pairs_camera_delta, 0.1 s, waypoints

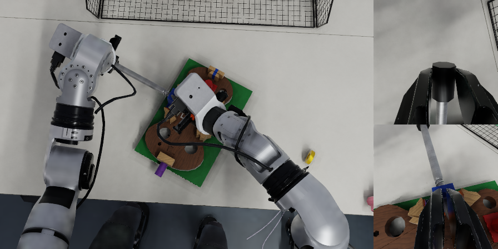R -19 -53 758, -63 -43 65, 67 -72 17, 5. L -165 -131 793, -9 -12 99, 46 -88 -6, 22. Camera 823, 0 -23 -97

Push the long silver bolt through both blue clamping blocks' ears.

R: rotation rx=-0.5 ry=+0.1 rz=-0.3 grip=-1 | L: position x=+10 y=+6 z=-1 rotation rx=-0.6 ry=-0.1 rz=-0.6 grip=-12
